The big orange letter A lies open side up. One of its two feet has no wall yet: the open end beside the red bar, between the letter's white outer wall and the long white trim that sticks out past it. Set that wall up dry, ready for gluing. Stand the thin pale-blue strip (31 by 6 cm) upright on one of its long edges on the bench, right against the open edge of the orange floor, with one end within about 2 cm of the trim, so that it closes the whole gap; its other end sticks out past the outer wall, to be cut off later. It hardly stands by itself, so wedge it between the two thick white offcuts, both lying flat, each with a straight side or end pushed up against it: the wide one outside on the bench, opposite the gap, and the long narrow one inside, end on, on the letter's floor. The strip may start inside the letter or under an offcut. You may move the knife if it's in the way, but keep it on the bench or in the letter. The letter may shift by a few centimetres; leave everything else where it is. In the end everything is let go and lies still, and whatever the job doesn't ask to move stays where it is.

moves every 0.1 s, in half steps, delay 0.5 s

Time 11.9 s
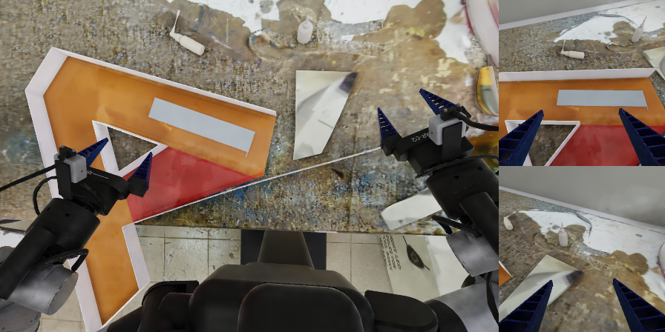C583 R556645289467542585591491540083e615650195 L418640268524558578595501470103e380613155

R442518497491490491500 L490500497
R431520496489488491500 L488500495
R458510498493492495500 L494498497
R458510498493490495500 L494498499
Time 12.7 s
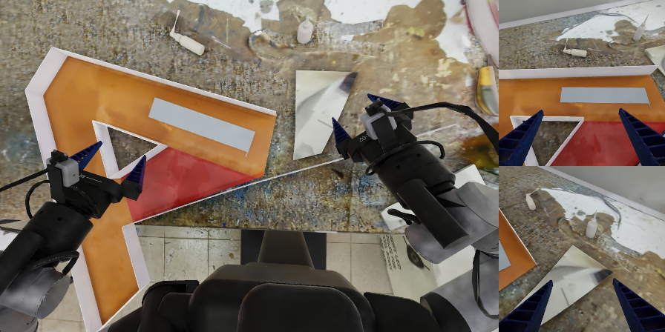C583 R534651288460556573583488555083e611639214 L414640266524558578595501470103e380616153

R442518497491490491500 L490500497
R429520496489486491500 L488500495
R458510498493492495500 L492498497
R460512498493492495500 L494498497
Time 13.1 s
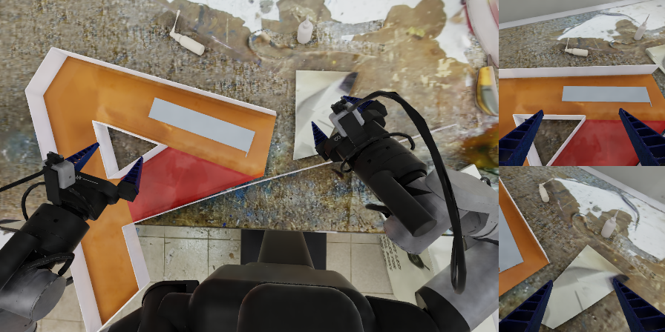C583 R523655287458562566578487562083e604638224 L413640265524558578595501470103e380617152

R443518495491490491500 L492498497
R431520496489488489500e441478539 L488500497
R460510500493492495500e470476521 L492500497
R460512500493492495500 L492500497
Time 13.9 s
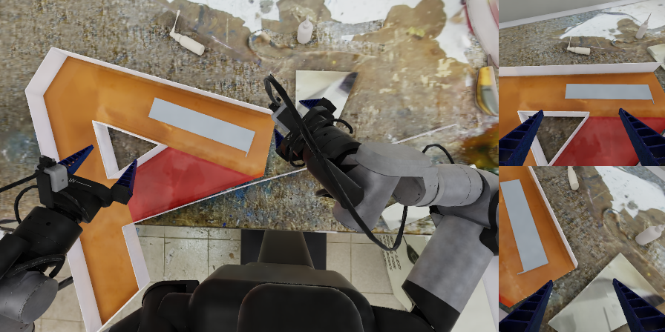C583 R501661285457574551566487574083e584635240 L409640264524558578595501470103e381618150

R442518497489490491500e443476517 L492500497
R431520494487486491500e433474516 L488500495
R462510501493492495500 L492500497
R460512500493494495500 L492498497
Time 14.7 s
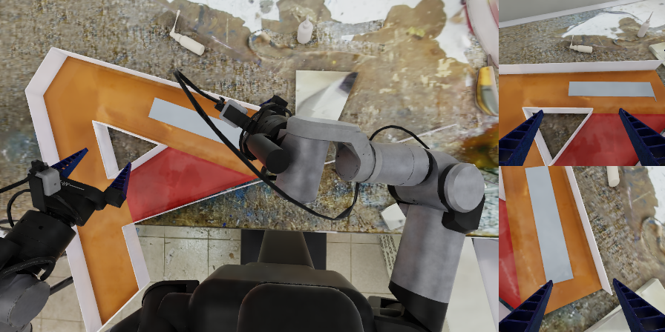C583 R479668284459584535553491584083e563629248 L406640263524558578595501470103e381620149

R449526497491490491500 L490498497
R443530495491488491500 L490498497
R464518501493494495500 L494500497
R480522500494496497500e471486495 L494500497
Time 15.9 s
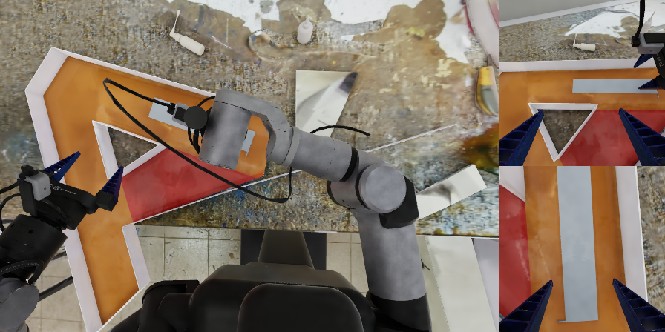C583 R456681282466593515536498593083e534626247 L401640261524558578595501470103e382622147

R499508506 L498498500
R496508502 L496498498
R496506498
hold
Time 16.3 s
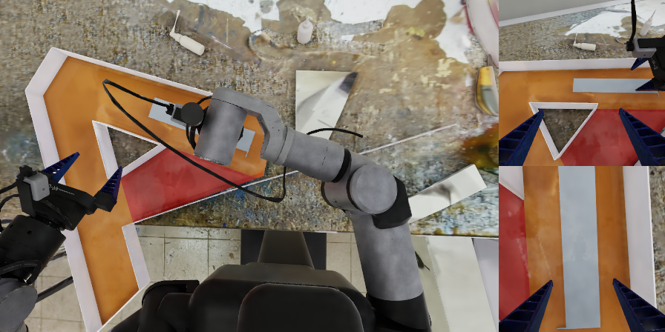C583 R454684281467593513535500594083e531626246 L401640260524558578596501470103e382622147

hold
hold
hold
R500506500
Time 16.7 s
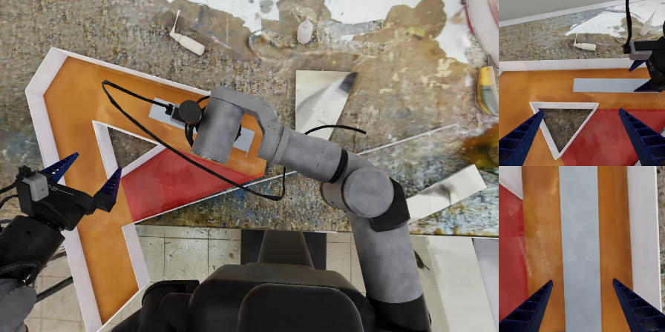C583 R454686282468594512535500594083e530625245 L400640260524558578596501470103e382622147

R500510500
R500512500
R500512498
R500514498
R500514498
R500512498e500492500
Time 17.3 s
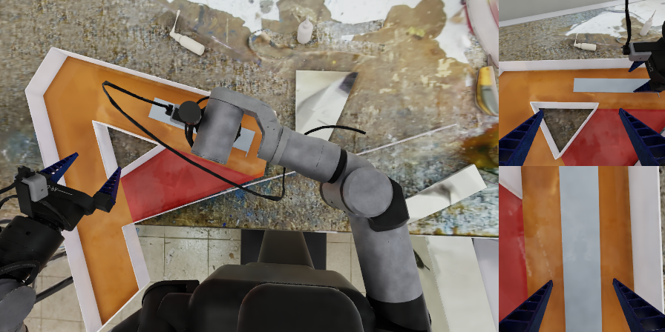C583 R453687282468594512535500594083e530625245 L400640260524558578596501470103e382622147

R500512498e498488500
R502508504502498498500
R502510502
R500508500
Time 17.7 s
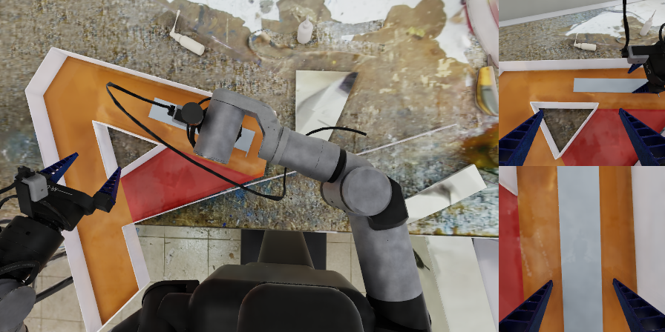C583 R453689282468594512535500594083e530627245 L400640260524558578596501470103e382622147

R500508500
R498506498
R500506498
R500506500
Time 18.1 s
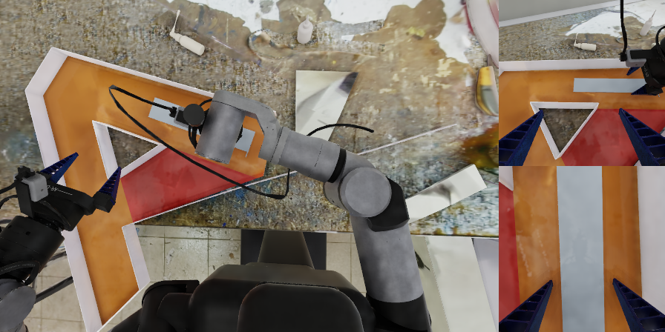C583 R454692282468594512534500594083e530626245 L400640260524558578596501470103e382622147

R500506500
R500508500e500490500
R500500500
R500500500500500500500
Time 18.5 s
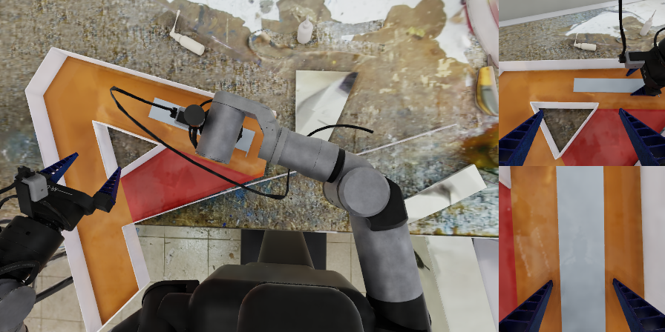C583 R453694282468594512534500594083e530626245 L400640260524558578596501470103e382622147

hold
hold
hold
hold
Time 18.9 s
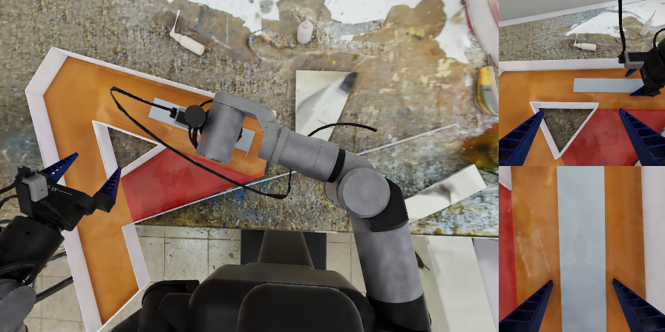C583 R453694282467594512534500594083e530626245 L400640260524558578596501470103e382622147

R502500500500500500460
R502500500500500500460
R500502500500500500460
R500500500500500500460
R500500500500500500460
R500500500500500500460
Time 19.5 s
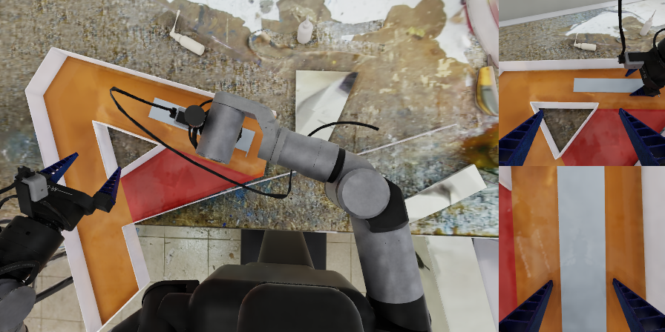C583 R453694282467594512534500594076e530625245 L400640260524558578596501470103e382622147

hold
hold
hold
hold
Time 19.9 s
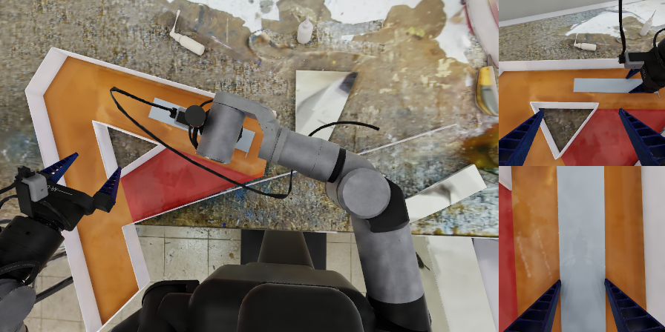C583 R453694282467594512534500594061e530625245 L400640260524558578596501470103e382622147

R500470500 L500500500500500500460
R500440500 L500500500500500500460
R496420504 L500500500500500500460
R496444504 L500500500500500500465
R508448501500504502490 L500500500500500500478
R522438498498506504490 L500500500500500500491
R520438500500504504490
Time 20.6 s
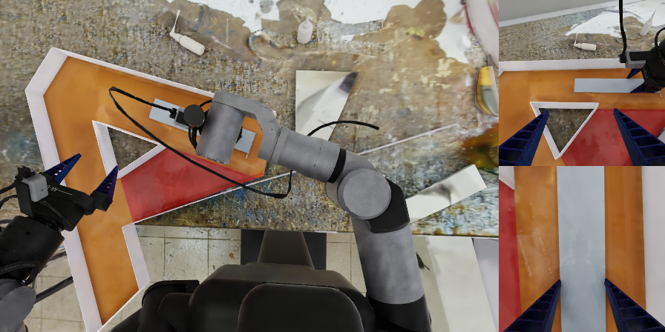C583 R453691281468594511534500594061e530624245 L400640260524558578596501470080e382622147

R518462496499510508490 L531504507492502497500
R518476494495518512490 L560508515483504491500
R522484496493520513490 L572512518479508492500
R510488495497510508490 L543508510488506497500
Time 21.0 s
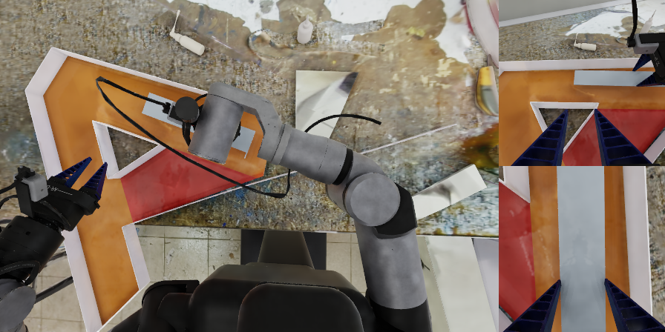C583 R455679281467594511536501593061e531618245 L400640260524558578596501470037e382622147

R514490495497510508490 L541506510488504497500
R522490494495518510490 L560508515481504492500
R530490497495520512490 L570508518479508492500
R516492497499510508490 L541506512488504495500
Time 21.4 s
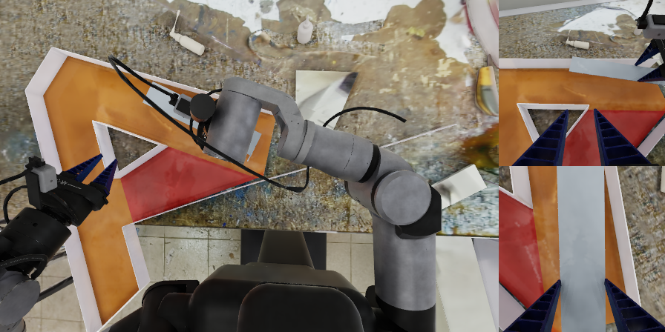C583 R460672281463592513545506589061e540615247 L408641262528563573595494469036e380618152

R518494496497510508490 L541506512488504495500
R524492494495518510490 L558508515483504493500
R534494495495520512490 L570510518481506492500
R518494494499510508490 L543506510488504495500
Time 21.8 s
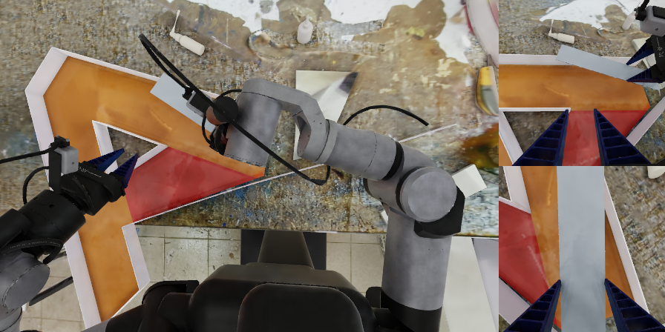C583 R464671280459590514555513582061e548616248 L419642265533569564593486467036e378611163

R520496496497512506490 L541506510488504495500
R526492496495518510490 L558508515481506492500
R534492497495520512490 L568510518479506492500
R518494496499510508490 L541506512488502495500
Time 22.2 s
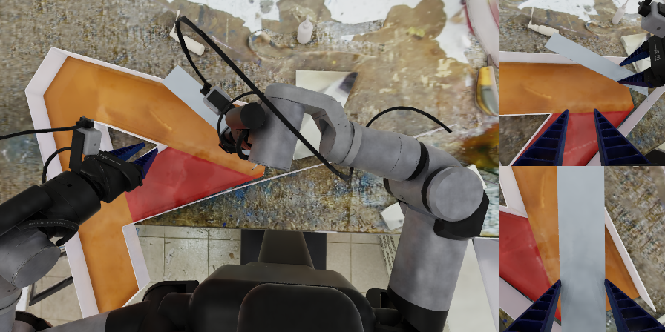C583 R469670280455588516564519575061e558617248 L430644268539574555591478466036e377606175

R518494496499512508490 L543506510488504495500
R526492496495518512490 L560508515481506492500
R534492497495520512490 L568510518479506492500
R520494496499512506490 L539508513488502495500
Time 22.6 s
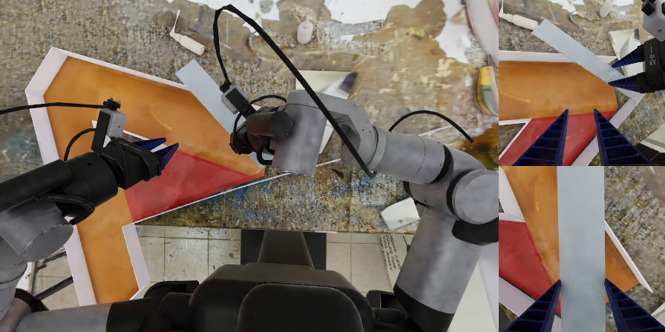C583 R475670279451585519571526566061e567618247 L442645271544578544589469466036e378603187

R518494496499510506490 L539506513488502495500
R526492496495516512490 L558508515481504492500
R534494497495520512490 L568512518479506492500
R520494496499512508490 L539508513488502495500
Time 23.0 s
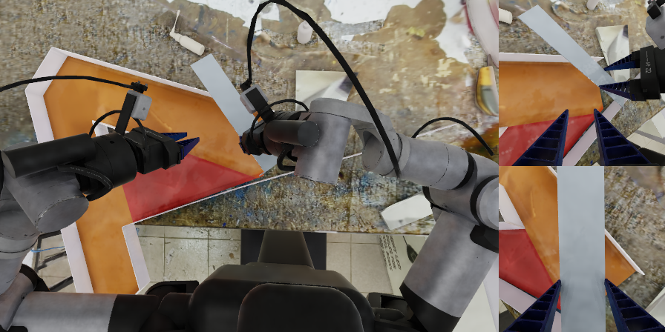C583 R480669278448582522576533556061e575620245 L453646273550580533586461466036e381600200

R518494496499512508490 L539508513488502495500
R528492497495518510490 L558510515481504494500
R534492497495520510490e542514474 L568512518479506492500
R518494496499512508490e525512484 L539506513488502495500
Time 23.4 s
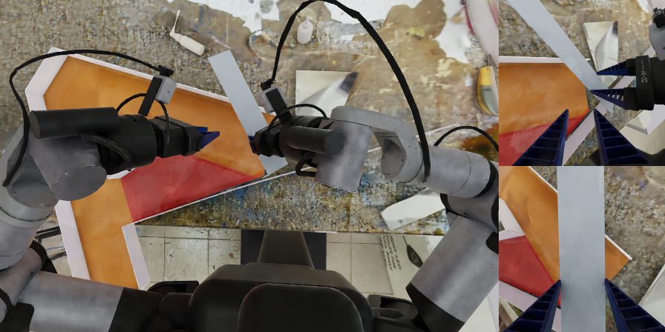C583 R486669277445580525580540545061e583620241 L464647276555580523582453469036e387599212

R520494496497512508490 L539508513488502495500
R528492497495518510490 L558508515481504492500
R534492497495520512490 L568512518479506492500
R520494496499512508490 L540506517488502495500
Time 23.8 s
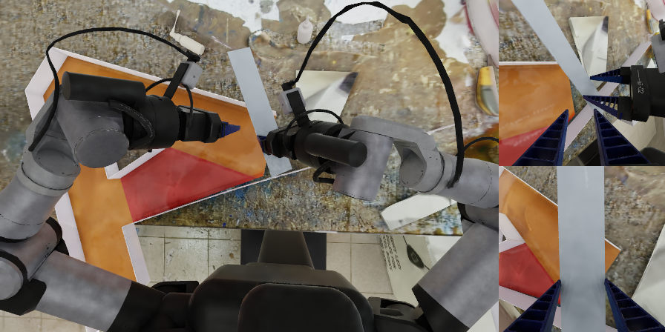C583 R491668277444577530582547534061e590621237 L476648279559580512579446472036e394600223

R520494496499512506490 L541508512487502493500
R528492495497518510490 L559512513481504492500
R534494497495520512490 L570518514477506492500e581522547
R520496496497512506490 L539510513488502495500
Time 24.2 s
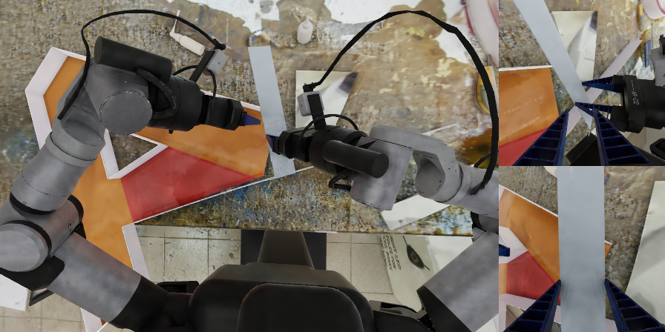C583 R497668276443575534582553522061e597623232 L487649282563577500575439476036e403602233

R528494495497516510490 L527518510496500498500
R544490496495528516490 L539522505496500498500
R554494493491532517490 L542530498
R547494492491528515490e535486439 L534530497
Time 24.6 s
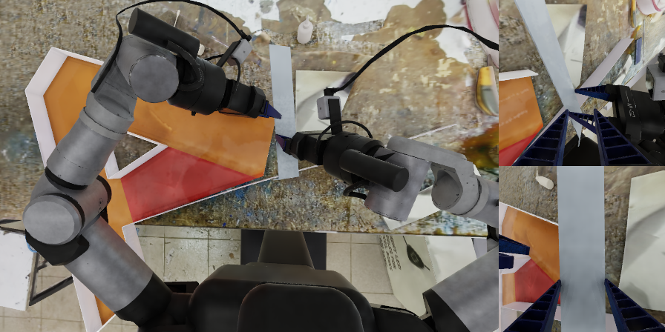C583 R502667275442572538580559510061e603622226 L498651284567573489571432481036e414606241

R530494495497516508490e521494462 L520522496
R508494499 L518522494
R500496500 L520524494
R498496500 L519528490
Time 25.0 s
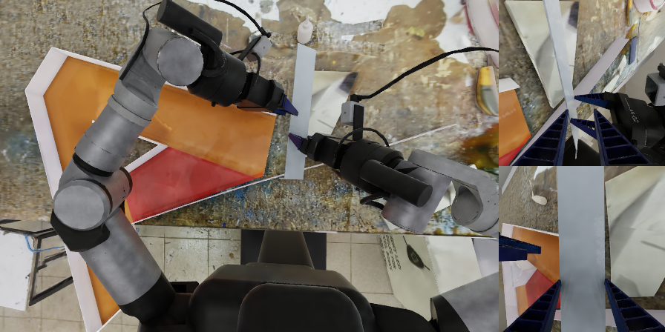C583 R510667275443568545574567493061e610620217 L506654285569571485569430484036e422608245

R498494502 L510518495
R498494502 L508514495
R498494502 L510514497
R500496502 L510516495
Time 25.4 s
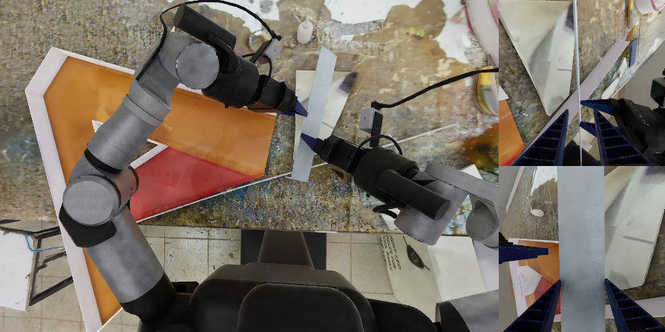C583 R515667274444567549570570484061e614619210 L511658285569571485569429485036e425610246

L508514495
L508514495
L508514495
L508512495
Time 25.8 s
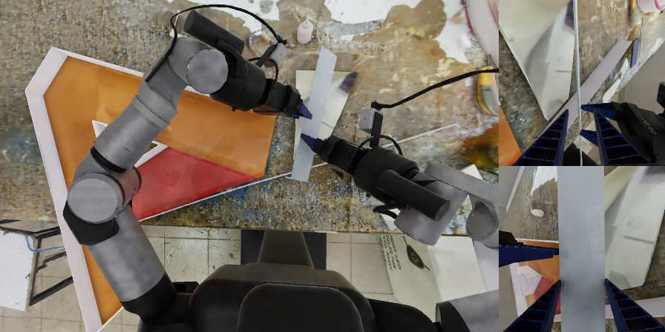C583 R515666274444567549569570484061e614619210 L513661284569571485569429485036e426611247

L506510497
L504508498
L500506500
L500506500
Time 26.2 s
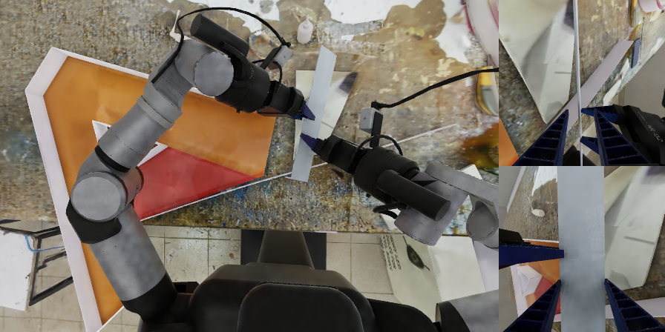C583 R515666274444567549569570485061e614619210 L515663284569571485569429484036e426611247

L500506498
L500506498
hold
hold
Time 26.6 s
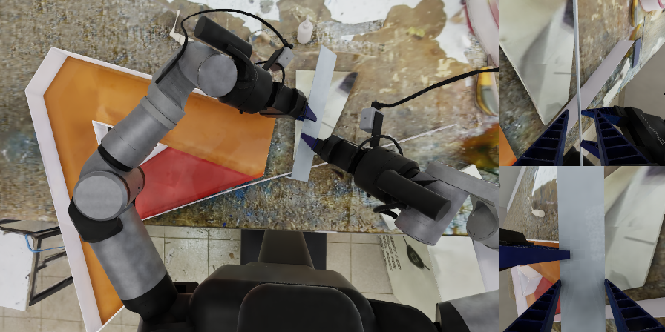C583 R515666274444567549569570485060e614619210 L516664284569571485569429485036e427612247

hold
L500500500500500500464
L500500500500502500464
L500500500500502500479
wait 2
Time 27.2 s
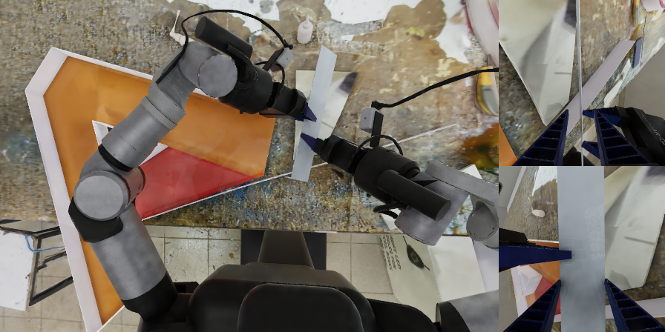C583 R515666274444567549569570485060e614619210 L516664283569571485569430485036e427612247

hold
hold
hold
hold
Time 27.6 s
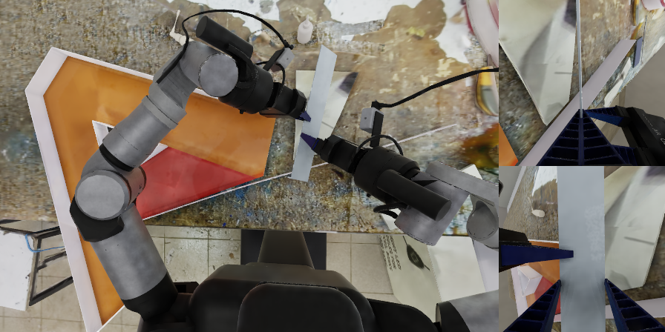C583 R515666274444567549569570485060e614619210 L516665283569571484569430484002e427612247

hold
R500500498500500500521
R500500498500500500521
R498500498498500500517
R500500500
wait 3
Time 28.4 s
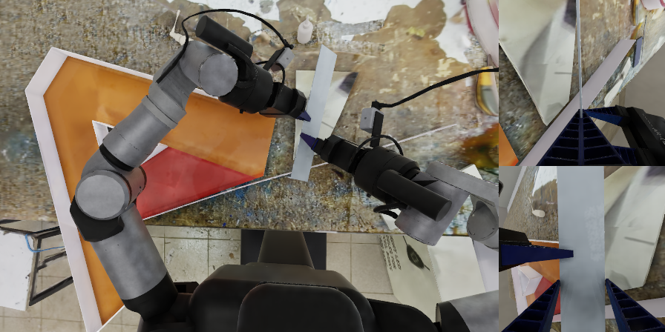C583 R515666274444566549569570485070e614619210 L516665284569571484569430484002e427612247

R521488486500504498500 L475492486503500506498
R541474470498506496500 L448486475503500512498
R549470463498504496500 L437482472503500516498
R530482479 L462490479501500510498
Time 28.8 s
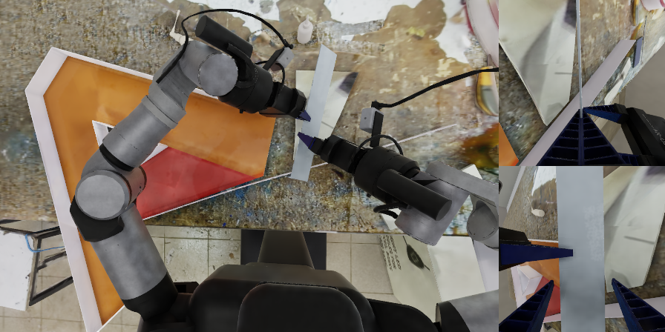C583 R515666274444567549569570484080e614618209 L516665284569571484569430484002e426612247

R537502483493510493500 L462488479503500510498
R552512475489516489500 L446486475503500514498
R562512472489516485500 L437480472503500514498
R538508480493510491500 L462490481503500508498
R539508482493510493500 L462490481503500510498
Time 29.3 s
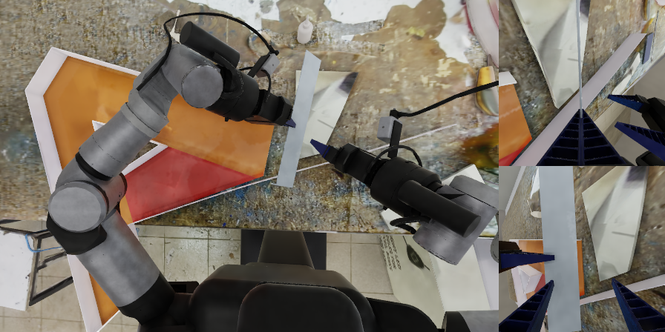C583 R523661269446568549570569481080e616609199 L506662279563576486575435483002e420607243

R554512473489514489500 L446488475503500514498
R566516470487518485500 L435482474503500516498
R538510480491510491500 L462490483501500510498
R539510482493510493500 L461490487503500508498
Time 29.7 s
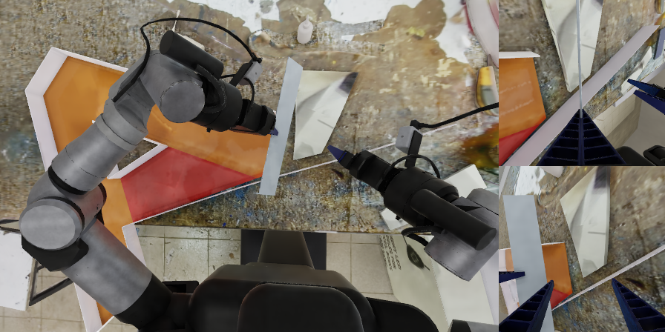C583 R533663264456575550573562470080e616602191 L496659275557582487580442482002e413601239

R554512475491516489500 L440490483503500514498
R564514470489518485500 L432486482503500516498
R538508480491510491500 L461490487503500510498
R538508480491510493500e484478479 L457492492503500510498
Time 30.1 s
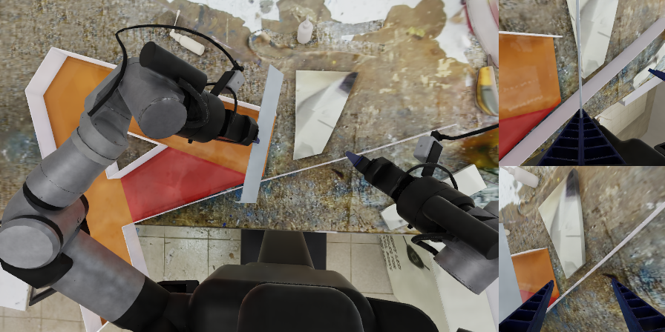C583 R543664260467581548573554459080e614596183 L486657270549587489585450482002e408598234

R554510477489516489500e479472472 L439492491503500512498
R566514474489518485500 L429490492503500514498
R539508482493510493500 L459494494503500510498
R538510480491512493500 L459494496503500510498
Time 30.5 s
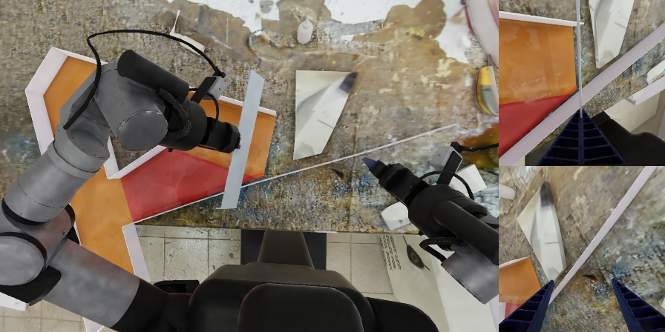C583 R553667255478586546573545449080e612592176 L475654267541591491588458480002e403595229

R556510475489516489500 L439492495503500514498
R566512470489518485500 L427490497503498514498
R538508480493512493500 L458494498503500508498
R538510480491510493500 L458496498503500508498
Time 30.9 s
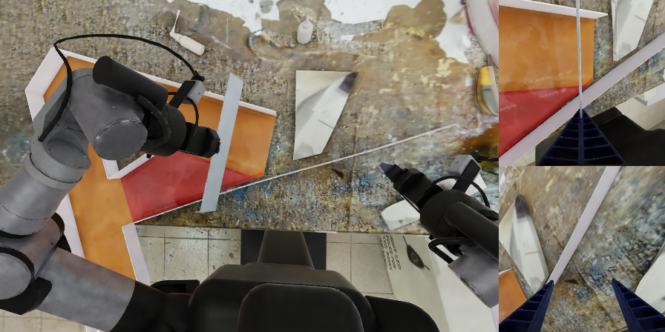C583 R563668252489590542571537440080e609588172 L464653266534594492591465480002e400594225

R556514473489514489500 L439492495503500514498
R568514470489518487500 L429490494503498516498
R542510480491512493500 L460494498503500508498
R537514483491512493500 L457496496501500508498
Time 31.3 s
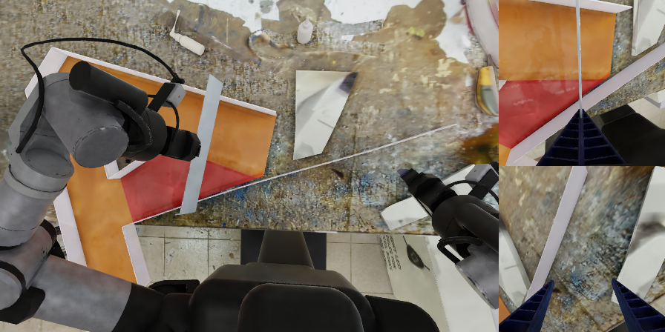C583 R573670247500593536566527430080e606585169 L452651265525597494594474479002e397593221

R548522476489516489500 L437494496501500514498
R552526473489516487500 L433490496503498514498
R534518481491510491500 L458492498503498508498e494490478
R519522486493508495500 L466496499503500506498e496488482
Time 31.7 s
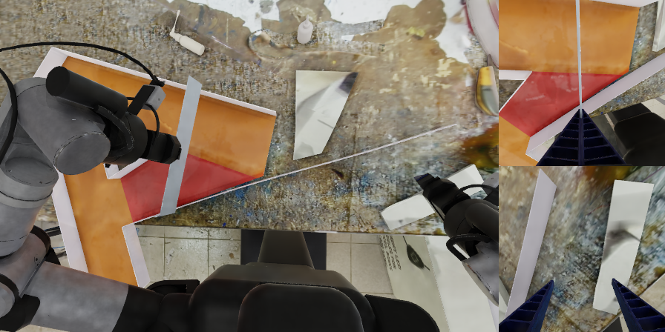C583 R584672242510595529561518423080e604582167 L441650264517599497596483479002e394593217

R515526493496508496500 L464494499503500508498
R509528491494506497500 L466494497503498508498
R507524491496504496500 L474496498
R505520493496502496500 L478498498500500504498
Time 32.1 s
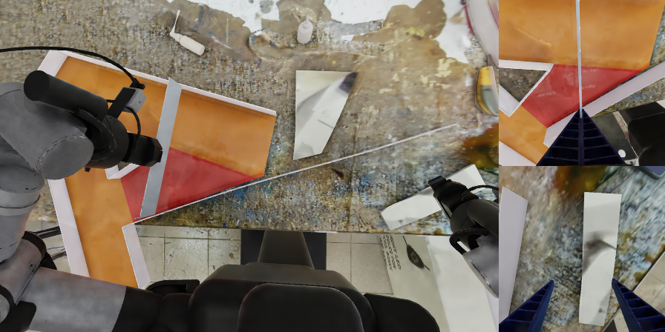C583 R593676238520596522554508416080e604581169 L429649263509600498597491478002e392593214

R505516493 L482498500
R504512496498502498500 L486498499500500504498
R504510496498504498500 L486498499
R501510494 L488498499
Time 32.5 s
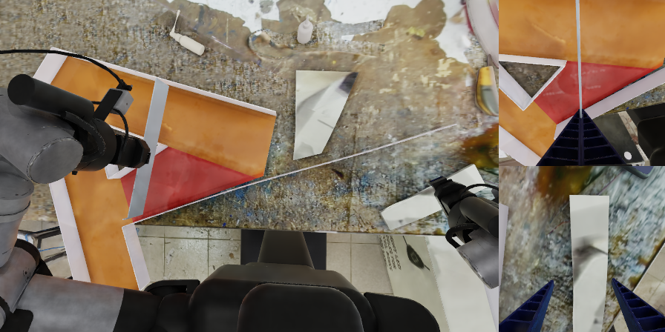C583 R596681237524595518550504413080e605582173 L422648263504600499598496479002e391592212

R504510496498502500500 L488498499502498502498e501488488
R504510496 L490498499e503486488
R502508496498502498500 L492498499
R502506498 L496500500
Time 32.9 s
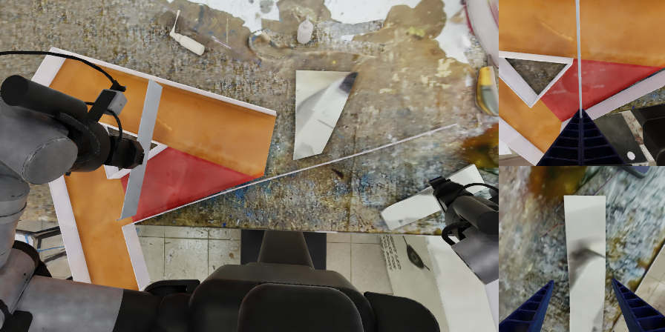C583 R597684236526595516548502412080e606583175 L419648262501600499598499478002e390592211

R498504498
hold
hold
hold
